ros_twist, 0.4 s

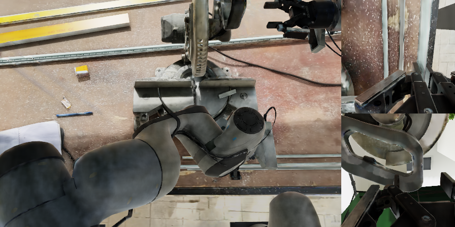R 589 -285 419, 1 100 1, -100 1 1, 64. L 240 -202 129, -7 -6 -100, -100 1 7, 12. Camera 29 -13 1097, 38 0 -93, -2 -100 0

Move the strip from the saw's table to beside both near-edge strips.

right_twist: {linear: {x: 0.000, y: 0.000, z: 0.000}, angular: {x: 0.00, y: 0.00, z: 0.00}}
right_gripper: {position: 0.064}
left_twist: {linear: {x: -0.025, y: -0.164, z: -0.092}, angular: {x: 0.00, y: 0.03, z: -0.01}}
left_gripper: {position: 0.000}
